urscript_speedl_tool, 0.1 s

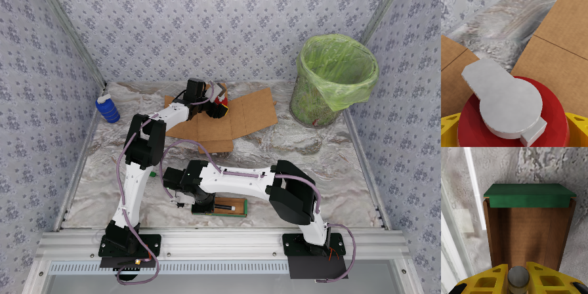R -52 796 232, 7 100 -1, 7 0 100, 13. L -9 808 692, 64 56 53, 63 0 -77, 70. Camera 853, -1 87 50, 100 1 0

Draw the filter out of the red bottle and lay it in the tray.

speedl(in_tool([0.000, 0.000, 0.000, 0.00, 0.00, 0.00]), a=5) # right
rq_move(255) # right
speedl(in_tool([-0.008, -0.002, 0.001, 0.00, 0.00, 0.00]), a=5) # left
rq_move(93) # left
